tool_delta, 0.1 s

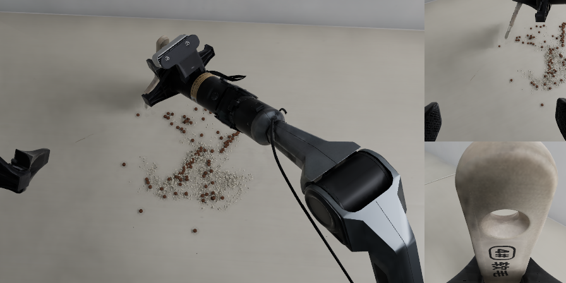R -109 670 506, -67 32 67, 71 0 71, 19. L -285 531 259, 27 74 61, 91 0 -41, 98. Camera 835, 0 90 44, 100 0 0

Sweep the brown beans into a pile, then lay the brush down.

R486517528496499502481 L500500500500500500501
